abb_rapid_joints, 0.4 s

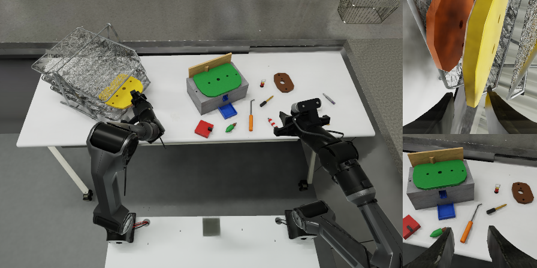R joints 16 45 -41 -2 30 2, 261 -228 285, 85 20 -48, 23 -97 1, 32. L joints -21 112 -48 -56 -52 -77, 458 266 117, 89 36 -29, 18 30 94, 33. Camera -141 47 895, 49 -2 -87, -3 -100 1
T_ROB_R: MoveAbsJ [15.7,44.5,-41.2,-1.9,29.6,2.2], vmax, fine, tool0;
T_ROB_R: g_MoveTo 31.8;
T_ROB_L: MoveAbsJ [-21.1,112.1,-47.8,-56.0,-51.8,-76.8], vmax, fine, tool0;
T_ROB_L: g_MoveTo 32.6;

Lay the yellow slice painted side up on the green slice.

T_ROB_R: g_MoveTo 32.5;
T_ROB_L: MoveAbsJ [-16.6,112.8,-48.5,-51.0,-50.7,-78.1], vmax, fine, tool0;
T_ROB_L: g_MoveTo 32.5;
